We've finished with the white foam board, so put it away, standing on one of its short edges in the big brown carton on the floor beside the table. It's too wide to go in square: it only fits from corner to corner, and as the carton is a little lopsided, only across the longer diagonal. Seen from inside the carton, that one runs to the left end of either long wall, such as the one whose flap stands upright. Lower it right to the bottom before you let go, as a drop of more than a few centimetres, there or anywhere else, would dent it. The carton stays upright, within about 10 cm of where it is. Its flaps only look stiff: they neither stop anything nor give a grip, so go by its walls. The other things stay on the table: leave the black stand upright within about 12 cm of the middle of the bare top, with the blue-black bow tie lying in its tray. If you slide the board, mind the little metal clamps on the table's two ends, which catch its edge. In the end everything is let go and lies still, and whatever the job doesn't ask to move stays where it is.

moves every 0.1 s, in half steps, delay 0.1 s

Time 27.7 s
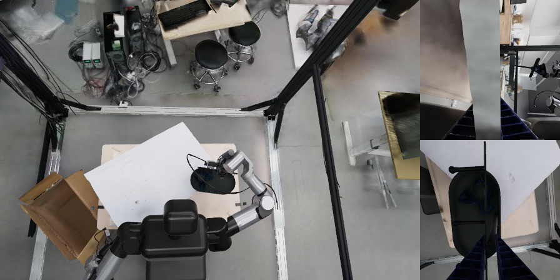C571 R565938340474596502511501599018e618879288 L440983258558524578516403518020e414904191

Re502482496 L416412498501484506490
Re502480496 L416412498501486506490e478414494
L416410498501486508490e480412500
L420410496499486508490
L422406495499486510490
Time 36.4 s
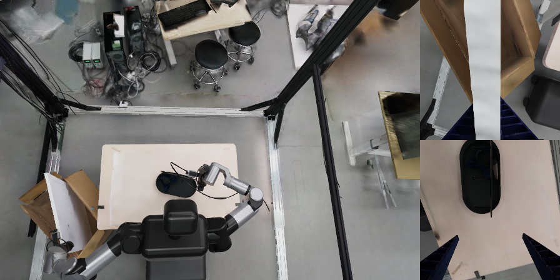C571 R541974332475597505520500598103e610899295 L340999231487596526593503536020e394889205

L500518500
L502506500
hold
hold
L502506500
L502510500
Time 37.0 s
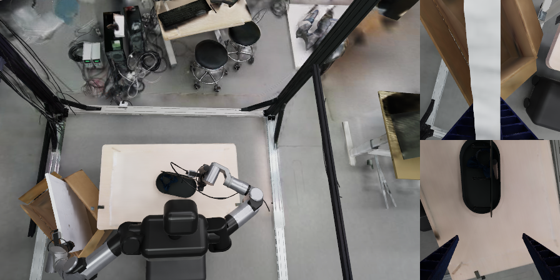C571 R541974332475597505520500598103e610899295 L340999231487596526593503536020e394893206

L502510500
L502510500
L502510500
L502510500
L502512498
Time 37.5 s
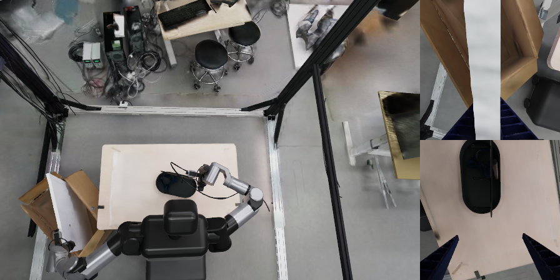C571 R541974332475597505520500598103e610899295 L341999231487596526593503536020e394895206

L502512498
L500500500
L500500500
L500498500
L500496500
L502498500
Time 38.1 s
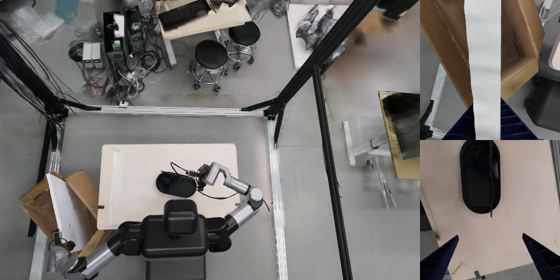C571 R541974332475597505520500598103e610899295 L340999231487596526593503536020e395896207

hold
L500498500500500500540
L500498500500500500540
L500496500500500500540
L502496500500500500540
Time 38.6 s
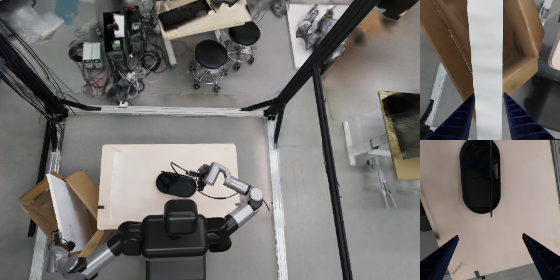C571 R541974332475597505520500598103e610899295 L341999231487596526593503536054e395895206

L503480494500500500540
L505462490500500500527
L506438484500500500511
L510424483
L520408480
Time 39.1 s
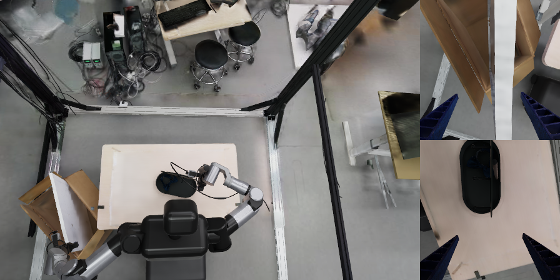C571 R541974332475597505520500598103e610899295 L341999228486596526593503536102e396886203

L530396481
L532406485
L535422491
L531444495e522436498
L522460496e516452502
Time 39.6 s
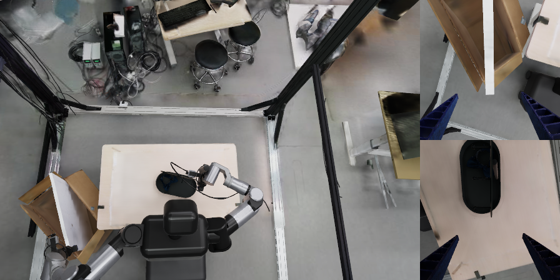C571 R541974332475597505520500598103e610899295 L348979225487596526593503536102e402865198

L512480497
L504494498
hold
hold
hold
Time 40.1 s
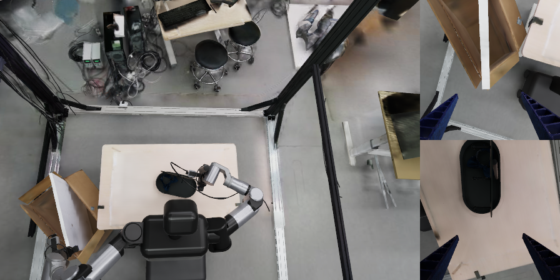C571 R541974332475597505520500598103e610899295 L351975225487596526593503536102e404860198

hold
hold
hold
hold
hold
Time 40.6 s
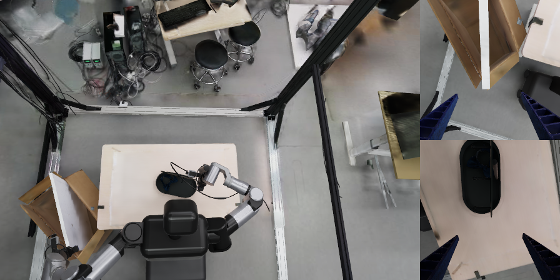C571 R541974332475597505520500598103e610899295 L351975225487596526593503536102e404860198

hold
hold
hold
hold
hold
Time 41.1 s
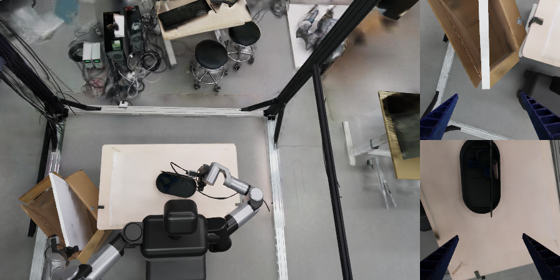C571 R541974332475597505520500598103e610899295 L351975225487596526593503536102e404860198

done
